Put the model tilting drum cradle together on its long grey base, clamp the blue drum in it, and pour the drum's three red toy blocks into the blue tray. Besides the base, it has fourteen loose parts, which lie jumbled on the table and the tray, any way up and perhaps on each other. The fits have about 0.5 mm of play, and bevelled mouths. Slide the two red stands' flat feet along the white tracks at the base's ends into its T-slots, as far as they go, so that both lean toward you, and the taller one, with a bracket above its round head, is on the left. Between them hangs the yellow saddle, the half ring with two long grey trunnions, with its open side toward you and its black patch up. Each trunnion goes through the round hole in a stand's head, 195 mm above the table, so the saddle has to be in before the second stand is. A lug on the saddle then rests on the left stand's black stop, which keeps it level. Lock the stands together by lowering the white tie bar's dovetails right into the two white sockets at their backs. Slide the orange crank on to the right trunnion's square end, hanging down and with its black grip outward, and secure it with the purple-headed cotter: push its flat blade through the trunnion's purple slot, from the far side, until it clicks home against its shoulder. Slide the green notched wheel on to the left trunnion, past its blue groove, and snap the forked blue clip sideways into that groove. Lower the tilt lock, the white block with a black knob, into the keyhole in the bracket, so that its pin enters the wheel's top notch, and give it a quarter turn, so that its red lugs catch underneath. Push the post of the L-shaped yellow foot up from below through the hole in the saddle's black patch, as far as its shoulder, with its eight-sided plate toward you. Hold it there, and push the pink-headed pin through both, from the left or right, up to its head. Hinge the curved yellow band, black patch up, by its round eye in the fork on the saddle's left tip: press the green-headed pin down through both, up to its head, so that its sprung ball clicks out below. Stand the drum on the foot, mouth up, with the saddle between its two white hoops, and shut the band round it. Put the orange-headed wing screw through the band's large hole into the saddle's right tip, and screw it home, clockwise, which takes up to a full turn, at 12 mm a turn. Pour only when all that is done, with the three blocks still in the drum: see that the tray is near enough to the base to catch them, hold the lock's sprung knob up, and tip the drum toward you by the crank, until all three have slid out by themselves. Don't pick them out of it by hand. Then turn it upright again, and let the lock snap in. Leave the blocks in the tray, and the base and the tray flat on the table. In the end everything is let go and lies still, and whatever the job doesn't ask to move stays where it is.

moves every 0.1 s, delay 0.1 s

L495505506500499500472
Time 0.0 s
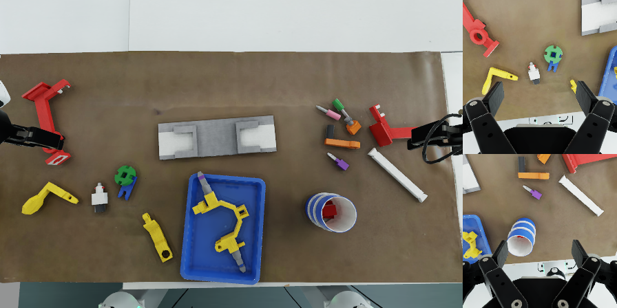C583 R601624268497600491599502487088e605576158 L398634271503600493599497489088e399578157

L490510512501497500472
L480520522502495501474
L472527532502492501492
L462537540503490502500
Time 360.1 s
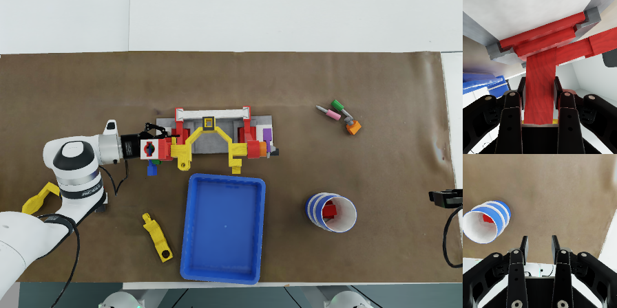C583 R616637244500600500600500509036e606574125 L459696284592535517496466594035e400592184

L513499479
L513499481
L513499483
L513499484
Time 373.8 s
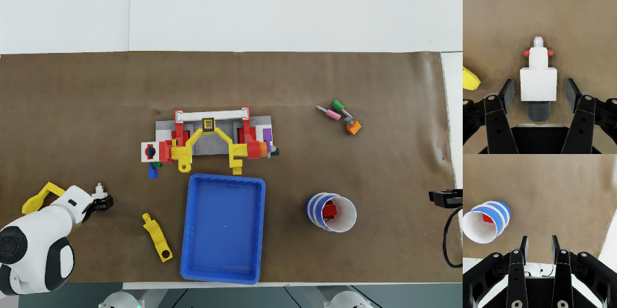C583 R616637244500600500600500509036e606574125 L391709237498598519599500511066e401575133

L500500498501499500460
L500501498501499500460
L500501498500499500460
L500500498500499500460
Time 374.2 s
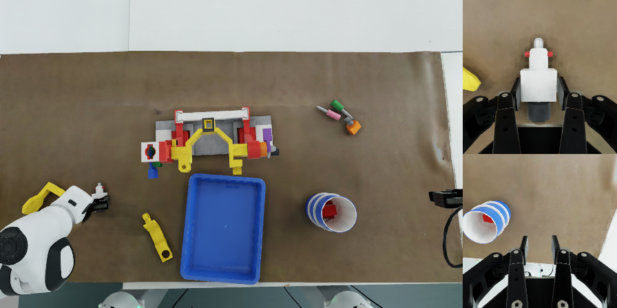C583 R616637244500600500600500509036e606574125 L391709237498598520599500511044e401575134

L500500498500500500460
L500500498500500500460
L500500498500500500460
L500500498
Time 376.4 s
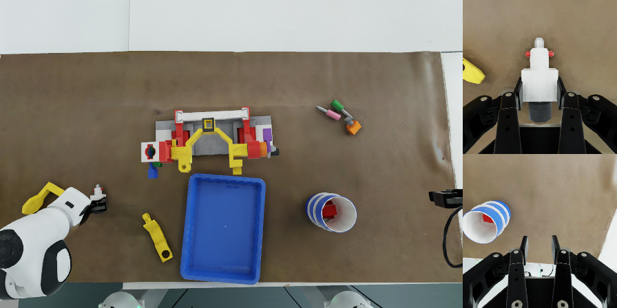C583 R616637244500600500600500509036e606574125 L391705236498598519599500512041e401575128

L505439505495510498490
L505446517490518498490
L506456528486524497490
L500470541480531498490
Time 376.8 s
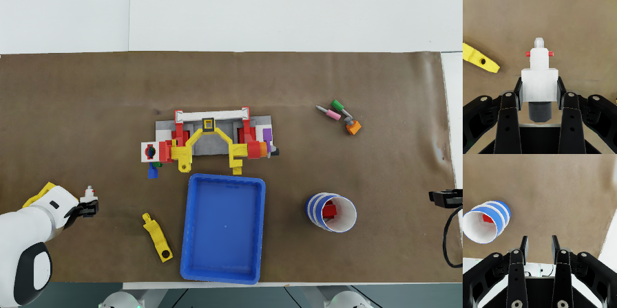C583 R616637244500600500600500509036e606574125 L392691235499599513600501503041e401576121

L493481551475537499490
L482491560471540503490
L474498566468541507490
L472495568468540511490
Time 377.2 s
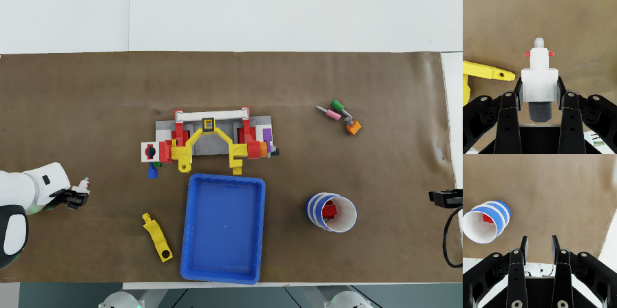C583 R616637244500600500600500509036e606574125 L388683243497600491595500470041e399576137

L474488567470538514490
L485475564473535516490
L494463559476533517490
L510449555478531518490
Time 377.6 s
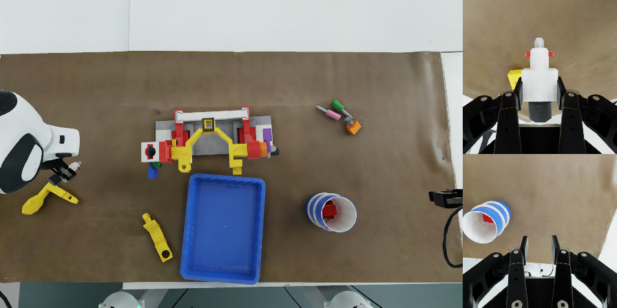C583 R616637244500600500600500509036e606574125 L378680259472590467578501437041e400581166

L522440552480530519490
L539434546482528519490
L551433542483526519490
L563436533485524519490
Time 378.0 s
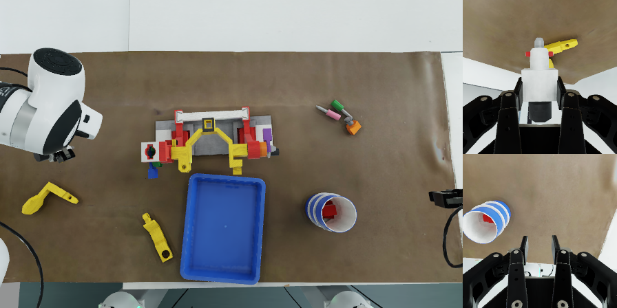C583 R616637244500600500600500509036e606574125 L382662272443574465555503417041e407589180

L571441526486522518490
L577448517488519517490
L581453510489517516490
L583460502490515515490
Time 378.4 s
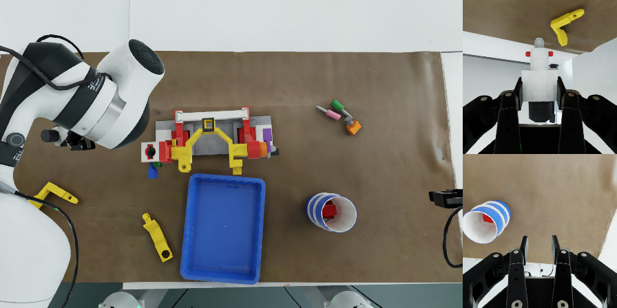C583 R616637244500600500600500509036e606574125 L401643278421555474534505406041e420596185

L585464496491514514490
L581471490492513513490
L576476486492511512490
L566482484493509510490
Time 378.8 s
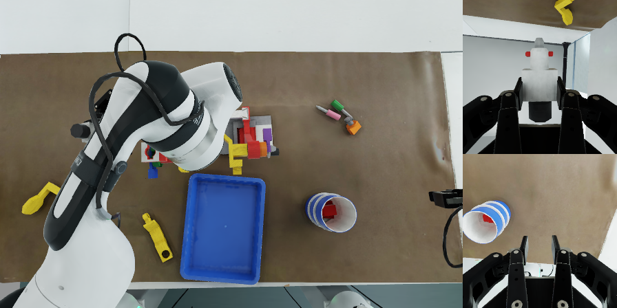C583 R616637244500600500600500509036e606574125 L425631277409539485518505402041e433603186

L558487483493507508490
L548494485494505506490
L540498486494504505490
L530505488494503504490
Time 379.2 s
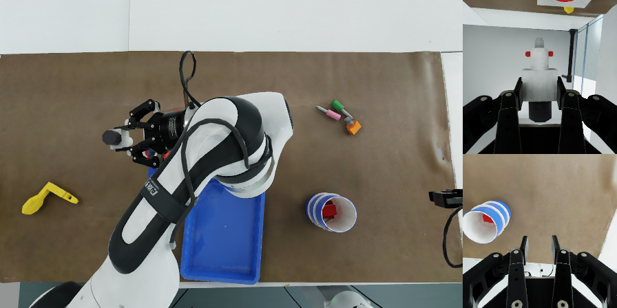C583 R616637244500600500600500509036e606574125 L442627273405530493509505400041e442608184

L523509490494502503490
L516510492495501502490
L511509493495500501490
L509508493496500501490
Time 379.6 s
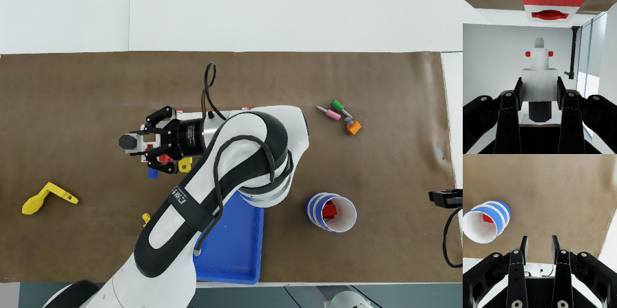C583 R616637244500600500600500509036e606574125 L448629271404527496506503400041e446610184

L508508493496500501490
L508507493496500500490
L508506493496499500490
L507505493497499500490
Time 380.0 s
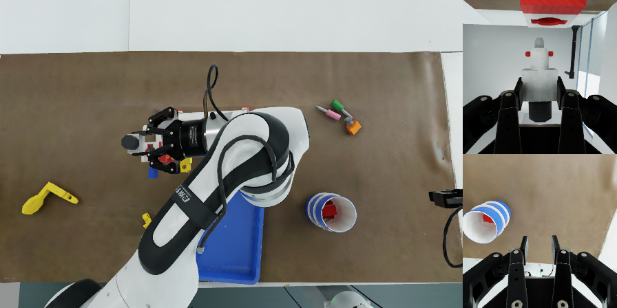C583 R616637244500600500600500509036e606574125 L448630271404526496505503400041e446611184

L507504493497499500490
L507504493497499500490
L507504493497499500490
L507504493497499500490
L505503495
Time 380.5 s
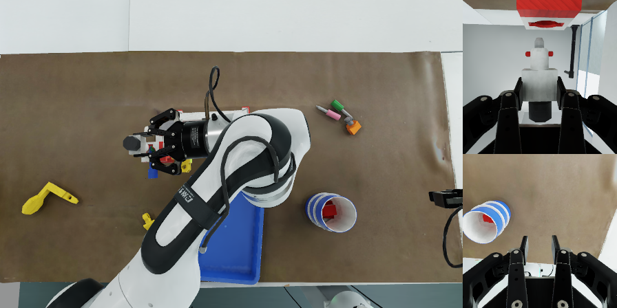C583 R616637244500600500600500509036e606574125 L449631270403525495506502400041e447611184

L503502498
hold
hold
hold
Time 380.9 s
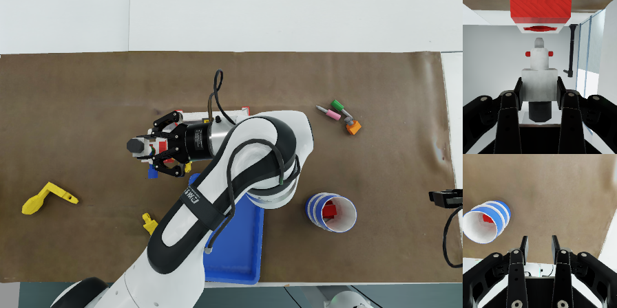C583 R616637244500600500600500509036e606574125 L450632269403525494506501400041e448612184

hold
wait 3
L500504500
L500507500
L500509500
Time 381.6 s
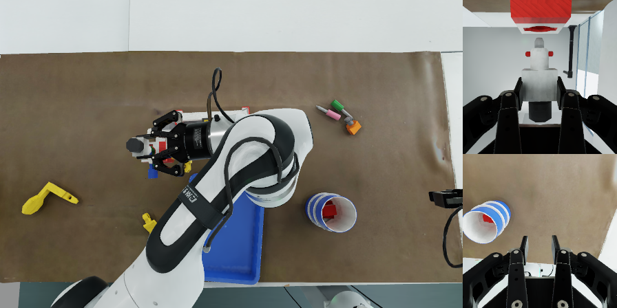C583 R616637244500600500600500509036e606574125 L450632269404526494506500400041e448613184

L500510501
L499511501
L499511500
L498509500
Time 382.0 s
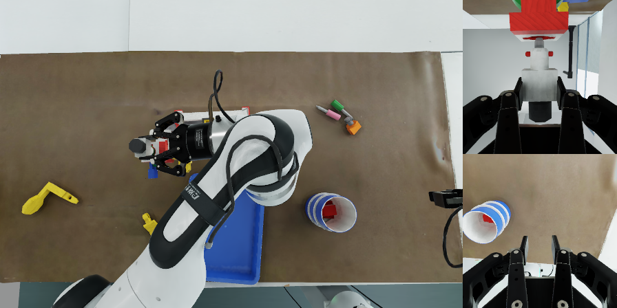C583 R616637244500600500600500509036e606574125 L451635269404526493507498400041e448614184

L498506501
L497504501
L497503501
L497503501
L497503501
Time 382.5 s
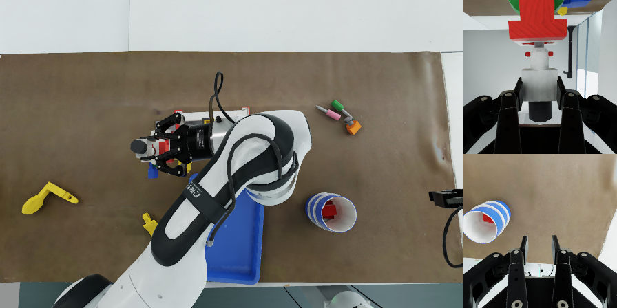C583 R616637244500600500600500509036e606574125 L451636269404526493507497400041e448614185

L498503501
L498501501
L498499500
L498498500
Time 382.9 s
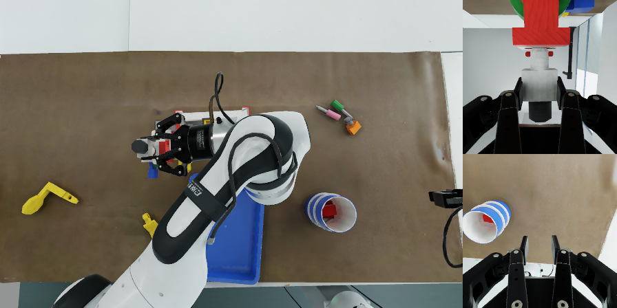C583 R616637244500600500600500509036e606574125 L451637270403525493507500400041e448614184

L499498499
hold
hold
hold
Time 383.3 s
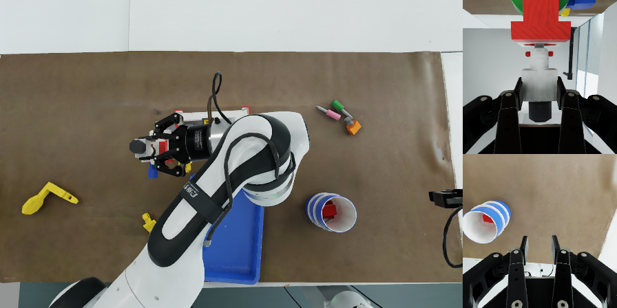C583 R616637244500600500600500509036e606574125 L450636269404526494506500400041e447612184

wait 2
L500501502
L500502502
L500504502
L501505502
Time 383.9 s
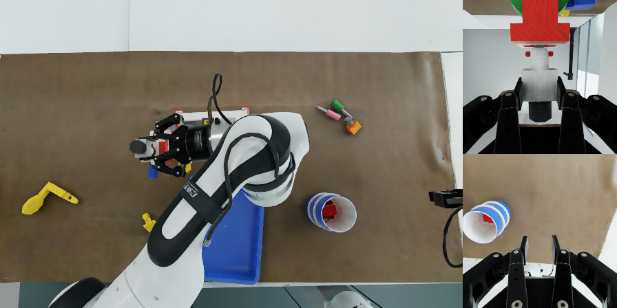C583 R616637244500600500600500509036e606574125 L450636269404526494506500400041e447612184

L501506501
L502507501
L502507501
L501507501
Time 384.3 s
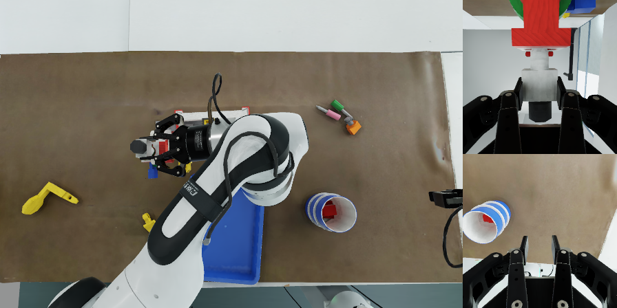C583 R616637244500600500600500509036e606574125 L450638270404526494506500400041e447612184

L501508501
L501508501
L501509501
L501511502
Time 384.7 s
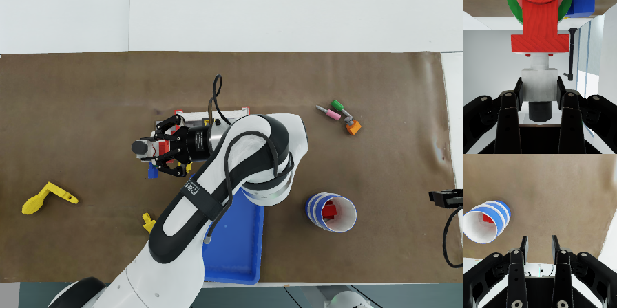C583 R616637244500600500600500509036e606574125 L450639269404526494506500400041e447612184

L501512502
L501512502
L501512502
L501512502
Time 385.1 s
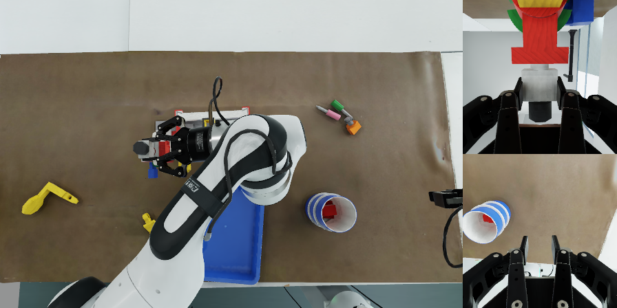C583 R616637244500600500600500509036e606574125 L450641269404526494506500400041e447612184

L502512502499500501490
L502511501
L502512501
L500500500500500500490
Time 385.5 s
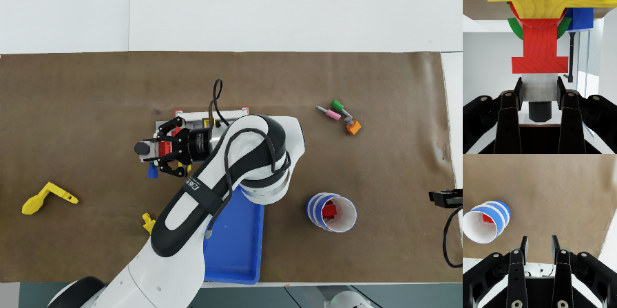C583 R616637244500600500600500509036e606574125 L450643269404526494506500400041e447612184

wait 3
L501501501500504500490
L502502501500509500490
L501502502500518500490
L501502502500525501490
L501502502501531501490
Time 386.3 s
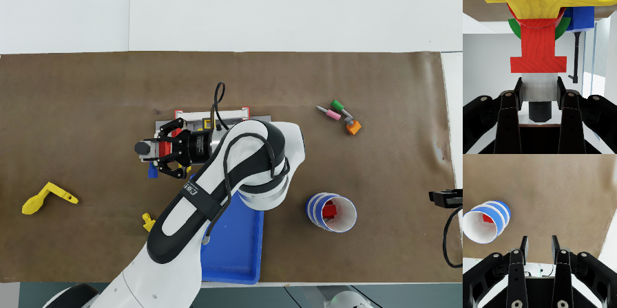C583 R616637244500600500600500509036e606574125 L450643270404527501499499400041e444607181

L500502501501534501490
L499502502501535501490
L499502502501535501490
L499501502501534502490
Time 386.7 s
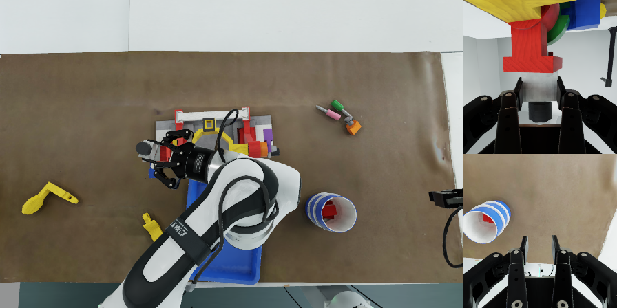C583 R616637244500600500600500509036e606574125 L451643270408527529469499405041e434592169

L499501502501534502490
L499501502501533501490
L500501502501533501490
L501501502500534501490
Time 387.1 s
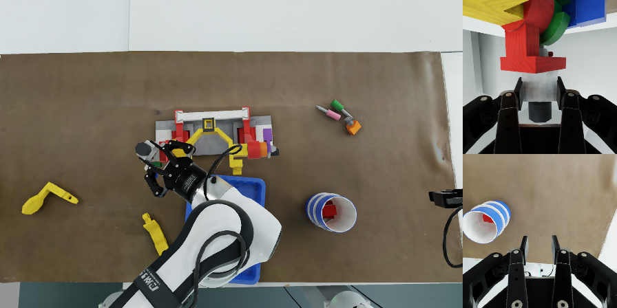C583 R616637244500600500600500509036e606574125 L451643270422526557441501419041e422581156

L501501503500534502490
L502501503500534502490
L502501503499533502490
L502501503499533502490
